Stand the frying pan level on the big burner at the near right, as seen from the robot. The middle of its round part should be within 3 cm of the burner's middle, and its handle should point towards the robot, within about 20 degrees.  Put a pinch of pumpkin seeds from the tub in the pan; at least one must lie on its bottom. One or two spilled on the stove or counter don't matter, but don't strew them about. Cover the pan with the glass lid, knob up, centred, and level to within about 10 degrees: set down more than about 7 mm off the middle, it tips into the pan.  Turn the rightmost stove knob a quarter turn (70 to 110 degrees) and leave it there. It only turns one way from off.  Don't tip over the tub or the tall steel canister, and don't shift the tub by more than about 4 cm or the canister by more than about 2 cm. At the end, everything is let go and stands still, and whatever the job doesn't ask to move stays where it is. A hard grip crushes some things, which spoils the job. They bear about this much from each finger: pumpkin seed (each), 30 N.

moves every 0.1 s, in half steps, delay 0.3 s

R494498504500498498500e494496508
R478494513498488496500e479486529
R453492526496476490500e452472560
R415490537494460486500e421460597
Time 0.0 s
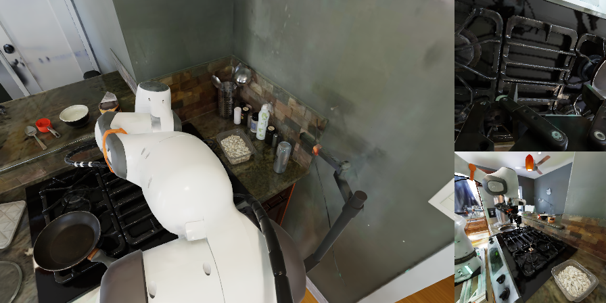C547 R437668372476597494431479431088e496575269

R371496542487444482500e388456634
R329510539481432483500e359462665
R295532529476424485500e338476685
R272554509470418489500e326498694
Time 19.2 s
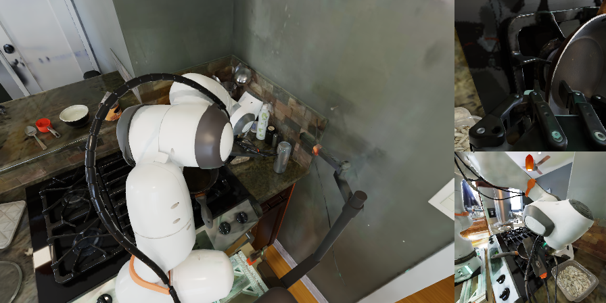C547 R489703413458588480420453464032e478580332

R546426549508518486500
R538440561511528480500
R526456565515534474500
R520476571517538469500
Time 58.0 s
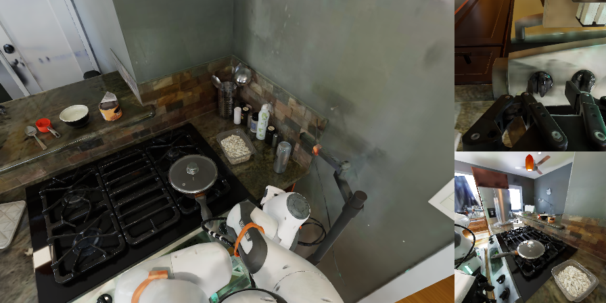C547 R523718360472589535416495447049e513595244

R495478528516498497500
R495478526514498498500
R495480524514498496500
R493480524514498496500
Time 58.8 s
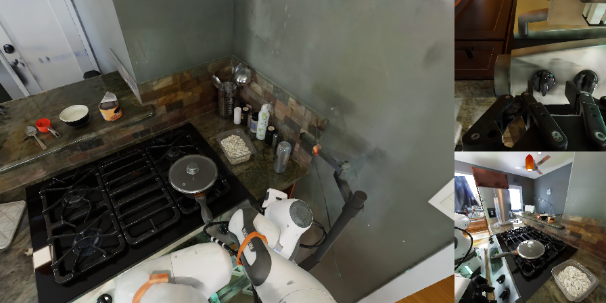C547 R523717362472587541416499445049e514600240

R498500496
R500502494
R502502496
R502502498
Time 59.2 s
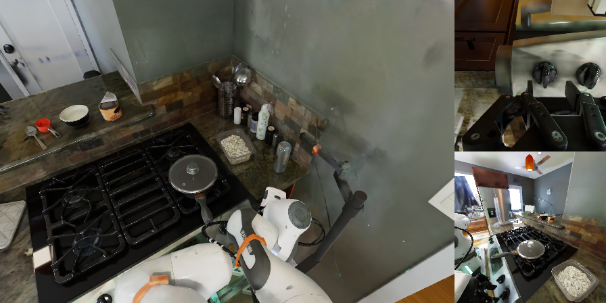C547 R522715364471585544416500445049e514601239

R500502498
hold
R496516506
R490526514
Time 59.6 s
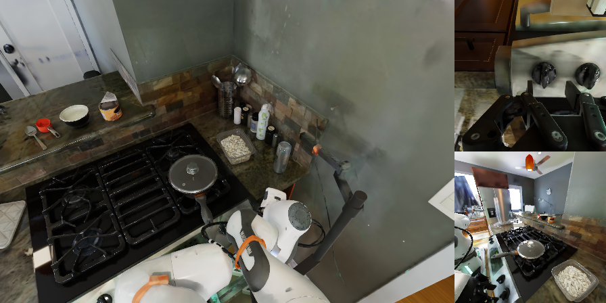C547 R522715363472585544416500445049e514601239

R490526514
R491532516
R494532514494500498500
R498532514492500496500
R504526510492502496500e531490541
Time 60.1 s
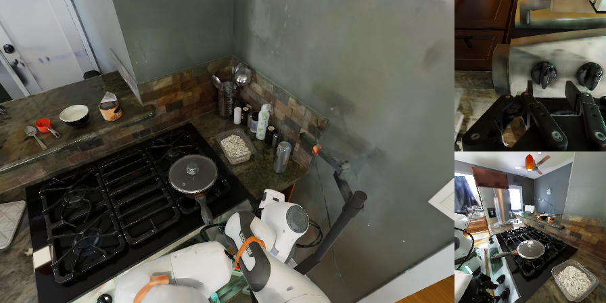C547 R520718365471584546416501445049e517602241

R508524508492502496500e529494537
R510522508492502498500
R508522510494502498500
R508522514494502498500
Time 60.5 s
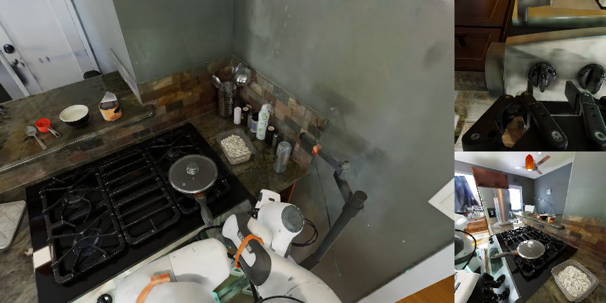C547 R518721366471584545417501444049e521601245

R506522514494504498500
R508518512492504498500
R512514506492502496500e517490531
R514510504492502496500e511492524
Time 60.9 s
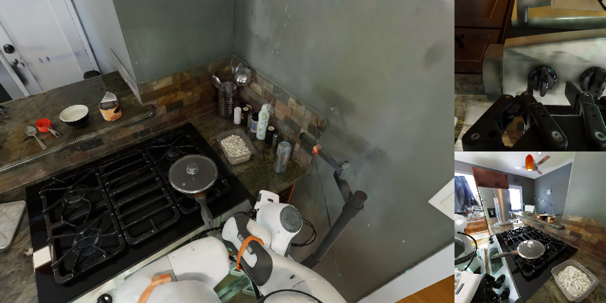C547 R518723367470584545417501444049e523602247

R516508501494502496500
R514508502494504498500
R512508502494504498500
R510508502494502498460
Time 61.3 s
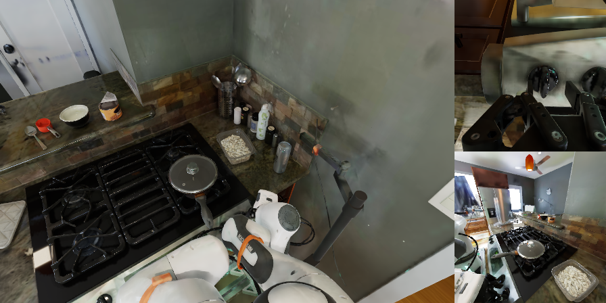C547 R517724368471584545417501444049e525602249

R508506502496500498460
R504504500496500498460
R502502498498500500463
R500502498498500500473
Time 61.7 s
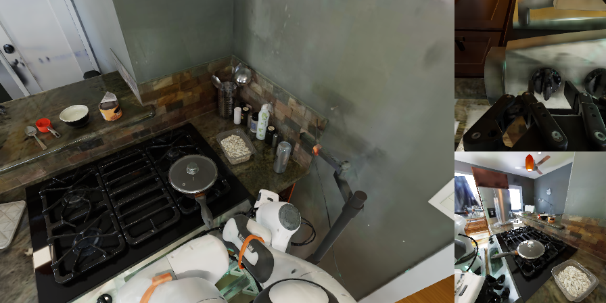C547 R519725368471585544416500445037e525601250

R500500498500500500481
R500498498500500500488
R500498498500500500488
R500498498500500500488
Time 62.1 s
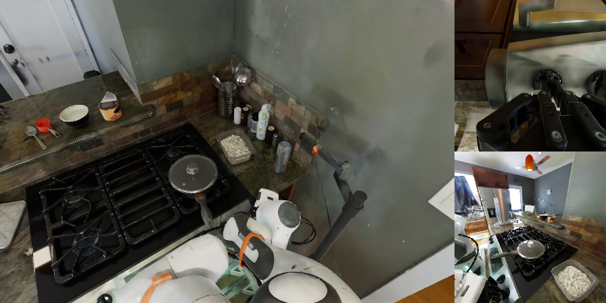C547 R519725368472586543416500445013e526601251

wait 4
R500498498508480490490
R500498498513460480490
R500498498525426465490
R500498498533402455490
R500498498538382447490
R498498498542372443490
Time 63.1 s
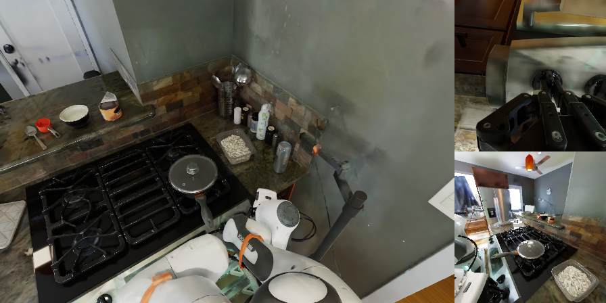C547 R519725368473587543427510433013e526602250

R498498496542370441490
R498498496542372443490
R498498496536386449490
R498498494531400455490
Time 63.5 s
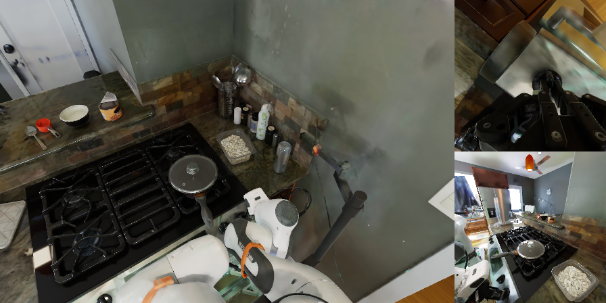C547 R519725369474587543485540410013e527608245

R498498494521432471490
R498498494512460486490e493552462
R498500494506478494490
R498500494502488498490
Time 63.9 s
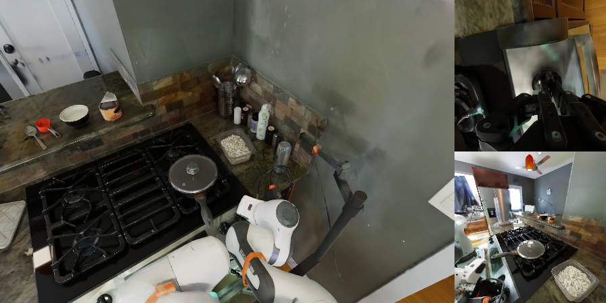C547 R519725369474586544540551424013e527616239

R498500494502492500490
R498500494500494500490
R498500494500494502490
R498500494500494502490
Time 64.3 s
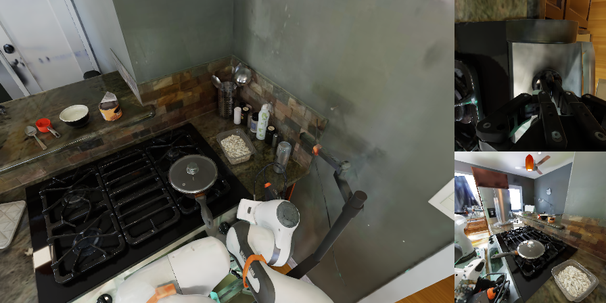C547 R519725369473586544547551428013e527618238

R498500494500494502490
R498500494500494502490
R498500494500494502490
R498500494500494502490
R498500494500494502490
R498500494500494502532
R498500494500494502532
R498498494500494502531
R498494500504494502522
R496490504506496502514
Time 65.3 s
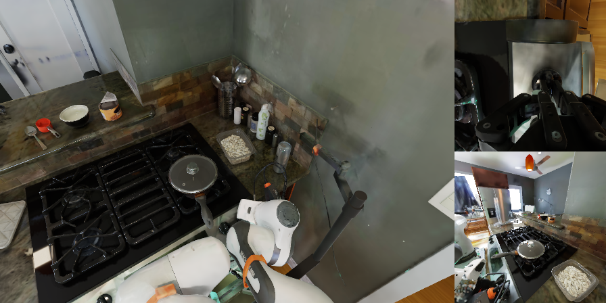C547 R519725368473586543547551428018e527618237

R496488504506498502505
R496490502
R496494500
R496496498
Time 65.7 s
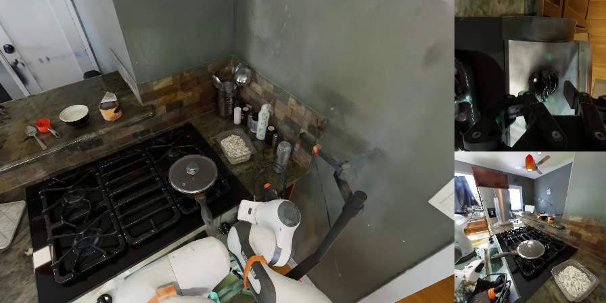C547 R519726368472586542549551429045e527620236

R494498498
R496500496
R496500496
R498502496
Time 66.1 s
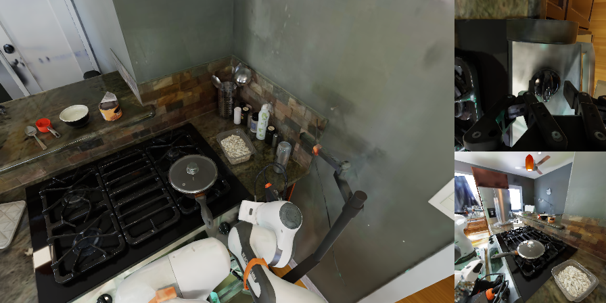C547 R519725368472585544548552430045e526622234

R507476484
R517452471
R531416453
R538394439
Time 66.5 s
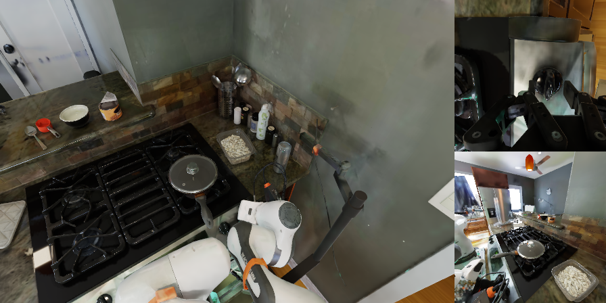C547 R519724368471585544549552430045e524622233

R526418451
R511450472
R496480494
R488492510504498506500
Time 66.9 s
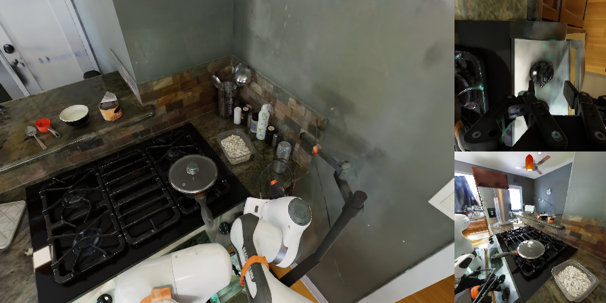C547 R525711361473587542549550428045e514619227

R490494514
R494496512
R498498510
R502500508
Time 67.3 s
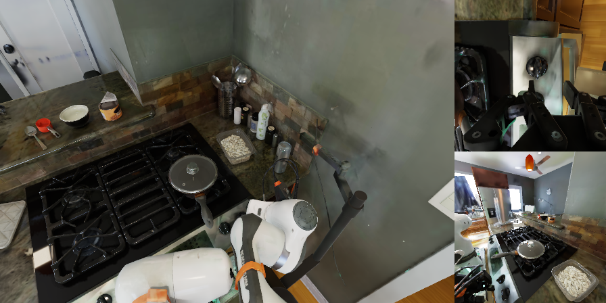C547 R524709359473586543549551429045e507620222

R504500504
R506502502
R506502500
R502502500
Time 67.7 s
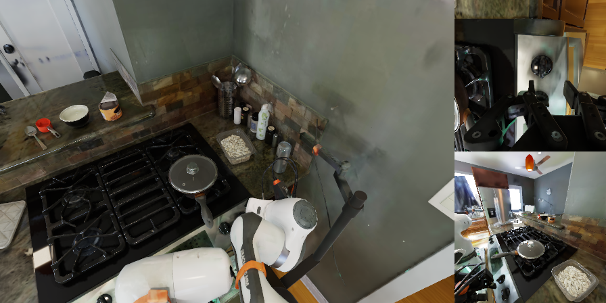C547 R523708360472586543549552430045e508621222

R500502500
hold
hold
hold
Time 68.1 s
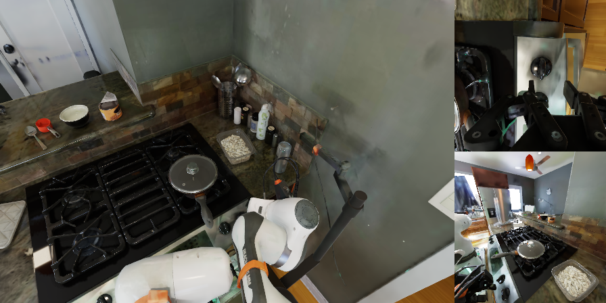C547 R524709360471585543548552429045e508621223

hold
hold
hold
hold
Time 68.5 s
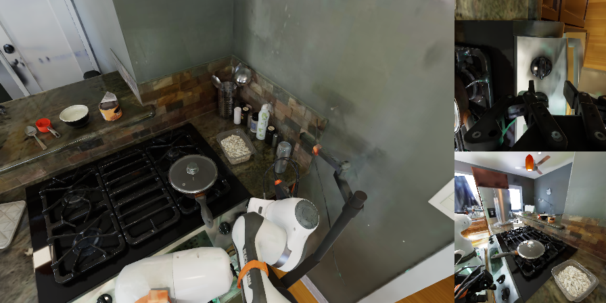C547 R524709360471585543548552429045e508621223

hold
hold
hold
hold
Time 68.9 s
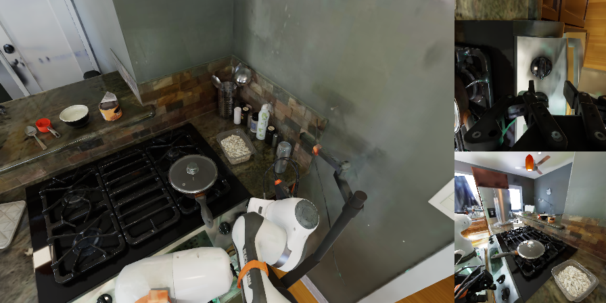C547 R524709360471585543548552429045e508621223

hold
hold
hold
hold
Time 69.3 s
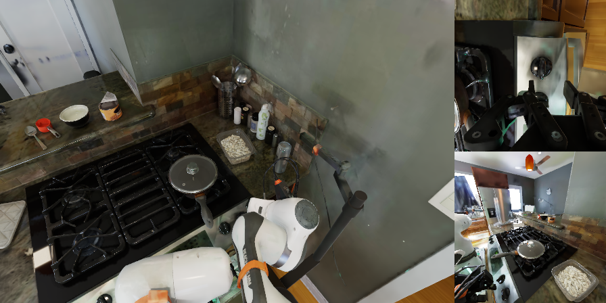C547 R524709360471585543548552429045e508621223

done
